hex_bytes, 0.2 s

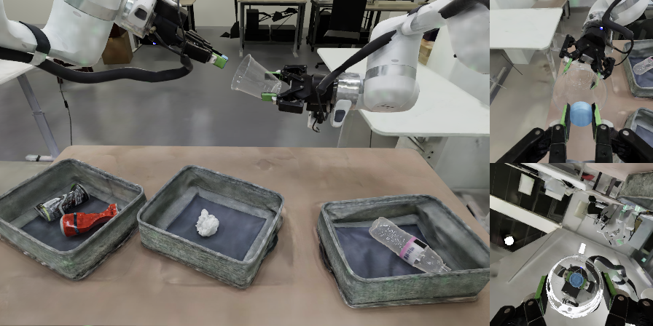R 56 276 715, -98 2 19, -17 43 -89, 67. L -56 210 703, 86 50 7, 9 0 -100, 29. Camera 553, 1 59 81, 100 -1 0

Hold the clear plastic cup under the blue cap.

8008068188088097F1AFC7F37F27ED8097EF7F4FFF
